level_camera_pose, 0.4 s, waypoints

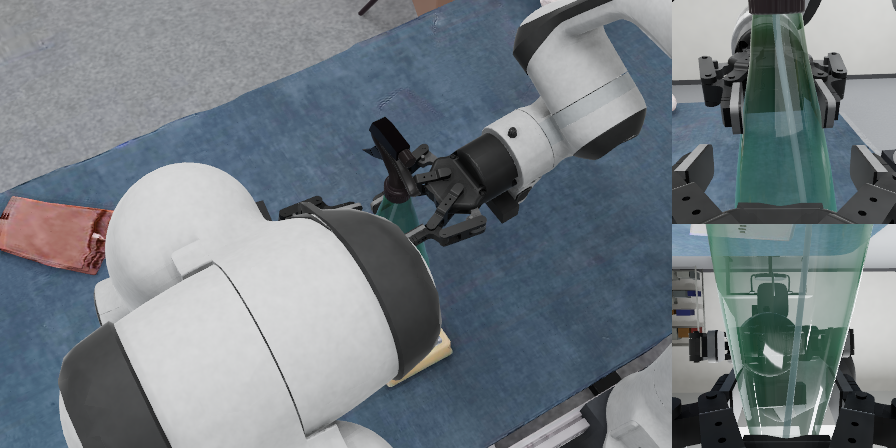R 73 843 514, -86 13 -50, 51 -1 -86, 50. L 43 866 501, 91 15 39, 39 1 -92, 85. Camera 1075, 0 86 52, 100 0 0
R518711379414513450551499414050 L511717375591515539539501408085

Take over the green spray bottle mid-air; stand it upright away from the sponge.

R554707387419510443558500418010 L487713365589517541542500409085
